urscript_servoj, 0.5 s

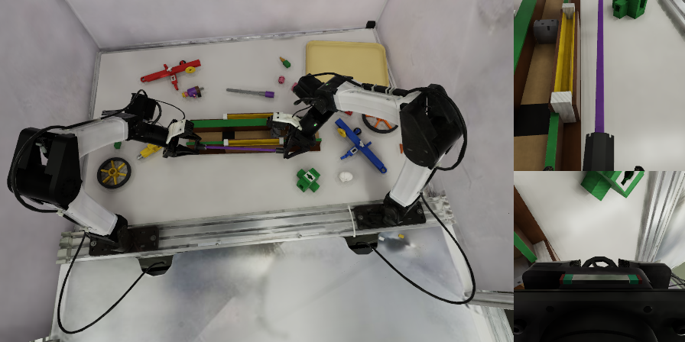R joints 36 105 71 -51 -41 -34, 212 -111 100, -34 57 -75, -85 15 50, 45. L joints -19 99 51 -26 58 70, 253 165 100, -13 -85 -51, -99 14 1, 45. Camera -145 5 885, 36 -2 -93, -9 -100 -2
servoj([0.6241, 1.8339, 1.2379, -0.8962, -0.7203, -0.6019]) # right
rq_move(133) # right
servoj([-0.3287, 1.7211, 0.8891, -0.4536, 1.0196, 1.2232]) # left
rq_move(132) # left

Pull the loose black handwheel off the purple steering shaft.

servoj([0.6151, 1.8265, 1.2025, -0.9228, -0.6877, -0.5828]) # right
rq_move(255) # right
servoj([-0.2965, 1.7293, 0.9146, -0.4928, 0.9935, 1.2623]) # left
rq_move(161) # left
